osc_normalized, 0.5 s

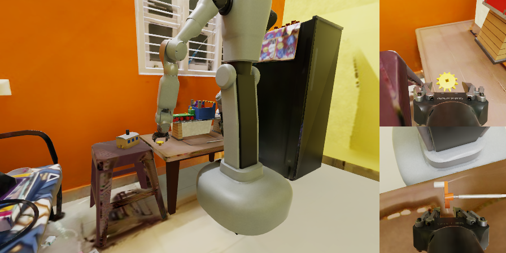R 171 -86 36, -16 -1 -99, 25 97 -5, 30. L 295 417 38, 68 -19 -71, -29 -96 -2, 72. Camera -814 885 450, 81 -53 -25, -54 -84 1

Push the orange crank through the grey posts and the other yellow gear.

[-0.009, 0.007, -0.059, 0.001, 0.001, 0.000, 0.41, 0.046, -0.013, -0.039, -0.003, -0.004, 0.003, -0.43]
